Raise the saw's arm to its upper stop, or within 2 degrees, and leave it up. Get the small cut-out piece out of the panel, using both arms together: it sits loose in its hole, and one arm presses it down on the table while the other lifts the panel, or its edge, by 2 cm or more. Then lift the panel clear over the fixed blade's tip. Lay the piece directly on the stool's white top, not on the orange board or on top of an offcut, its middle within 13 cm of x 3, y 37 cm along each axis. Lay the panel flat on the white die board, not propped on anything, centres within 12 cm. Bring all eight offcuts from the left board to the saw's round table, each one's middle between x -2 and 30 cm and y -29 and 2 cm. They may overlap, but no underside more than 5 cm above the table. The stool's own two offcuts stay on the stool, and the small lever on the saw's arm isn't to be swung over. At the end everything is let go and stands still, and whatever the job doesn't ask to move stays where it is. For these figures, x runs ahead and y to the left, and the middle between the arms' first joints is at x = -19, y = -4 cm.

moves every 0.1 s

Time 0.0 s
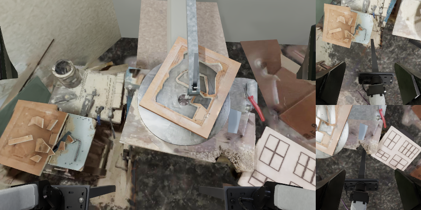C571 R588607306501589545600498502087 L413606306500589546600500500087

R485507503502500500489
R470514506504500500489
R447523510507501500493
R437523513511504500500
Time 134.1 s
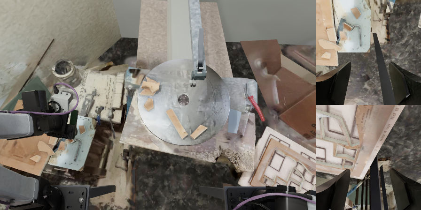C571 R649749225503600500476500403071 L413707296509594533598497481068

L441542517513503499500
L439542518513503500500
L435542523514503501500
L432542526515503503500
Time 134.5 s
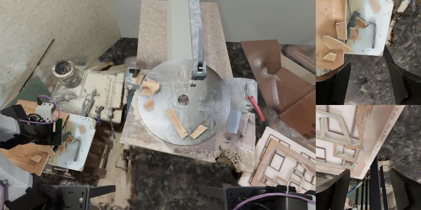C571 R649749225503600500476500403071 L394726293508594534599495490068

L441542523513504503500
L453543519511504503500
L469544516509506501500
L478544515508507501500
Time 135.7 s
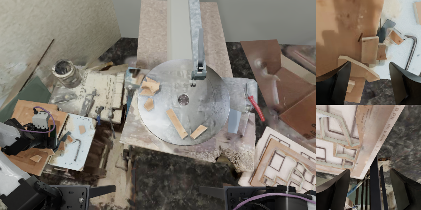C571 R649749225503600500476500403071 L377755296504591540600499490068

L499496510505504498500
L498496510505504498500
L499496510505504498500
L499496510505504499500
L499496510504504499500
L499496509504504498500
L499496509504504498500
L499496509504504498500
L499496509504503498500
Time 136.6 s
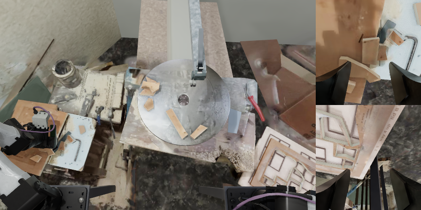C571 R649749225503600500476500403071 L376755296504591541599500490068

L500496509504503498500
L500497507504503498500
L500497506503503498500
L500497506503503499500
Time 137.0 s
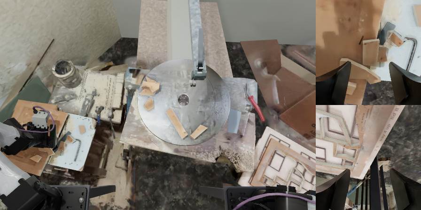C571 R649749225503600500476500403071 L376755297505591542599500489068

L500497505502502499500
L500497505502502499500
L500497505502502499500
L500497505502502499500
L500497505502502499500
L500497505502502499500
L501503504502504499500
L501510502502505499500
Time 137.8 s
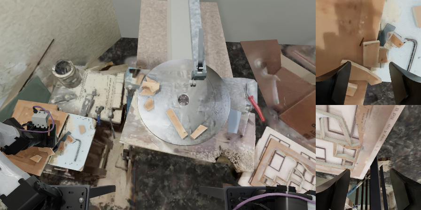C571 R649749225503600500476500403071 L376755298506590544599500487068

L501516500501504499500
L505521495500503498500
L506518494
L505513496
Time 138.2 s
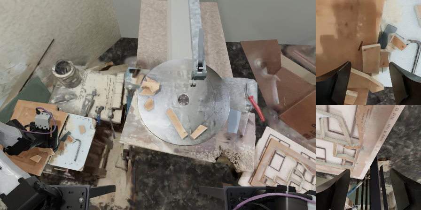C571 R649749225503600500476500403071 L376760298508590543599499484068

L502510498
L501509499
L502509498
L503509497
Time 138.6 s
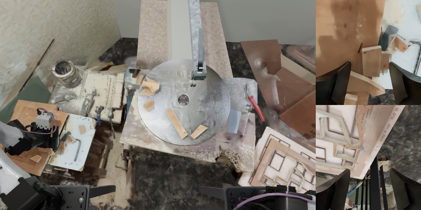C571 R649749225503600500476500403071 L376762298508590543599499484068

L503507497
L502505498
L502504498
L502504498
L502504498
L502504498
L502504498
